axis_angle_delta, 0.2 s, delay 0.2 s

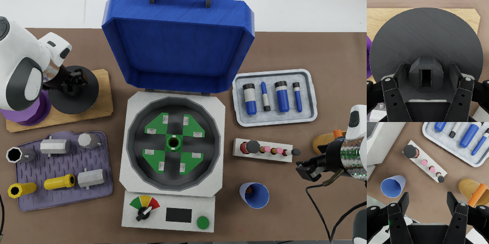R 448 -318 271, 0 0 -100, 56 -83 0, 67. L 678 360 99, -1 0 -100, 19 -98 0, 67. Camera 444 9 851, 16 -2 -99, 0 -100 2

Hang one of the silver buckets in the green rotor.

right position: 0.0 0.0 0.0; gripper: 6.7
left position: -0.6 0.3 2.3; rotation: 0.75 0.00 -0.67 0.1
